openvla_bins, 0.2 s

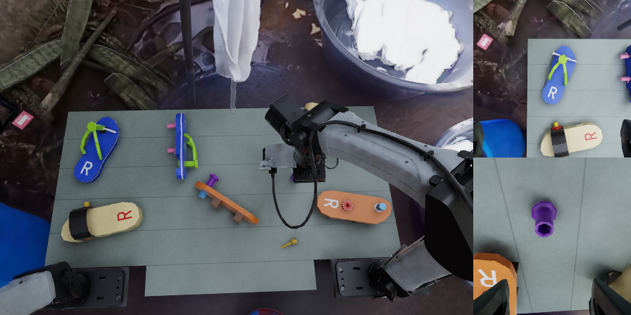R 170 20 731, 19 27 94, -1 -96 27, 58. L -395 -70 459, -4 -17 98, 100 -4 3, 98. Camera 883, 2 -31 -95

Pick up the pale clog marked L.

134 108 132 128 126 142 172 128 128 128 128 128 128 255
